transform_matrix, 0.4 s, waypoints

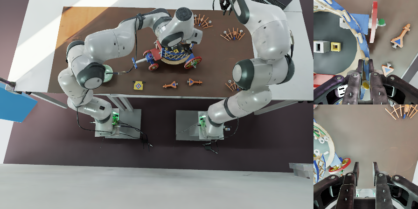R 544 -371 376, -2 -5 -100, 1 -100 5, 26. L 364 -149 254, 13 -18 -97, -87 -49 -2, 12. Camera -219 11 1142, 25 1 -97, 3 -100 0
right matrix: 1.000 0.013 -0.017 0.544 0.013 -0.999 -0.047 -0.371 -0.017 0.047 -0.999 0.376; gripper: 0.026
left matrix: 0.471 -0.873 0.127 0.364 -0.854 -0.487 -0.184 -0.149 0.223 -0.022 -0.975 0.254; gripper: 0.012

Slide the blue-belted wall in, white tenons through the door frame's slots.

right matrix: 1.000 0.014 -0.017 0.544 0.013 -0.999 -0.047 -0.371 -0.017 0.047 -0.999 0.376
left matrix: 0.468 -0.874 0.129 0.372 -0.845 -0.486 -0.223 -0.162 0.258 -0.005 -0.966 0.252; gripper: 0.000
